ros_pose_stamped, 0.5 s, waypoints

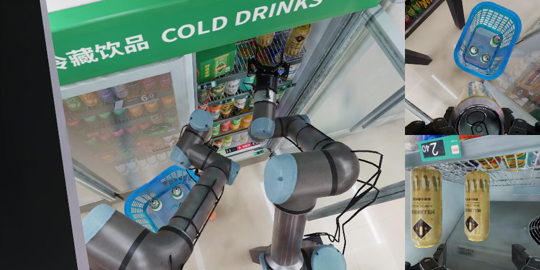R 732 -357 324, 91 -41 1, 41 91 -1, 87. L 529 -41 57, 0 0 -100, 74 67 0, 67. Camera 160 63 1302, 32 -10 -94, -28 -96 0
right_pose: {position: {x: 0.7322, y: -0.3573, z: 0.3244}, orientation: {x: 0.146, y: 0.689, z: -0.151, w: 0.694}}
right_gripper: {position: 0.0866}
left_pose: {position: {x: 0.5293, y: -0.0415, z: 0.0575}, orientation: {x: -0.404, y: -0.915, z: -0.001, w: 0.003}}
left_gripper: {position: 0.0672}

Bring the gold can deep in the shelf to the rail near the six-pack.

right_pose: {position: {x: 0.8715, y: -0.4152, z: 0.3202}, orientation: {x: 0.146, y: 0.692, z: -0.151, w: 0.691}}
right_gripper: {position: 0.0864}
left_pose: {position: {x: 0.5293, y: -0.0414, z: 0.0576}, orientation: {x: -0.405, y: -0.915, z: 0.000, w: 0.002}}
left_gripper: {position: 0.0449}
